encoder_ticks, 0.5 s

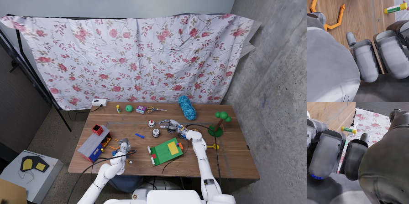R joints -41 -11 -7 -91 7 -22 44, 595 3 217, -20 98 -6, -82 -13 56, 46, tips -62 -140 231, -59 -196 231, -26 -143 131, -7 -150 124, 12 -154 121. L joints 75 49 1 -133 104 -26 -37, 475 327 107, 41 73 -54, 87 -49 0, 42, tips -57 139 228, -57 193 228, -20 146 129, -1 149 124, 18 153 119. Camera -65 66 1251, 66 -1 -75, 0 -100 0
1576,1922,1970,1011,2132,1797,2545,46,-62,-140,231,-59,-196,231,-26,-143,131,-7,-150,124,12,-154,121,2903,2606,2057,538,3233,1750,1631,42,-57,139,228,-57,193,228,-20,146,129,-1,149,124,18,153,119

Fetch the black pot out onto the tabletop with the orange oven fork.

1576,1922,1970,1011,2132,1797,2545,48,-61,-141,231,-59,-195,231,-26,-142,131,-7,-150,124,12,-154,121,2899,2572,2047,570,3151,1741,1651,40,-57,139,228,-57,193,228,-20,146,129,-1,149,124,18,153,119
